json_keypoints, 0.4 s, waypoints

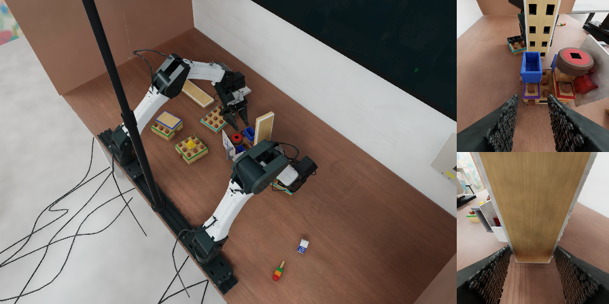R 394 -101 68, 15 95 -26, 99 -15 1, 63. L 436 66 71, -14 -86 -50, -99 16 0, 45. Camera -168 -549 1070, 38 44 -81, 76 -65 0
{"right": {"points": [376.0, -215.3, 99.6, 353.1, -94.5, 67.9, 435.1, -107.3, 68.6]}, "left": {"points": [451.9, 168.4, 130.7, 403.3, 70.6, 71.1, 467.8, 60.4, 71.0]}}

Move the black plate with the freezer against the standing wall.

{"right": {"points": [375.9, -215.3, 99.3, 373.0, -97.6, 67.9, 414.8, -104.1, 68.2]}, "left": {"points": [448.3, 129.9, 107.8, 399.1, 32.3, 48.5, 463.7, 21.9, 48.2]}}
